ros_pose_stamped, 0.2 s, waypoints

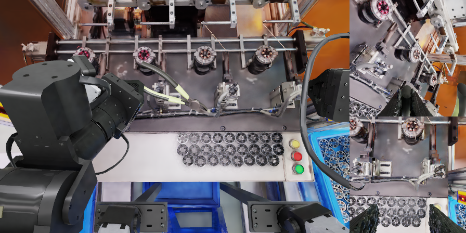R 274 -164 319, 48 1 -88, 1 -100 -1, 49. L 293 163 282, 71 -30 -64, 45 -51 73, 9. Camera 151 86 636, 23 1 -97, 0 -100 -2
right_pose: {position: {x: 0.2737, y: -0.1639, z: 0.3192}, orientation: {x: -0.969, y: -0.005, z: -0.248, w: 0.006}}
right_gripper: {position: 0.0490}
left_pose: {position: {x: 0.2930, y: 0.1632, z: 0.2818}, orientation: {x: 0.822, y: 0.383, z: 0.284, w: 0.313}}
left_gripper: {position: 0.0095}

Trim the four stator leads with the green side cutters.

right_gripper: {position: 0.0496}
left_pose: {position: {x: 0.2550, y: 0.1989, z: 0.2917}, orientation: {x: 0.794, y: 0.455, z: 0.261, w: 0.308}}
left_gripper: {position: 0.0000}
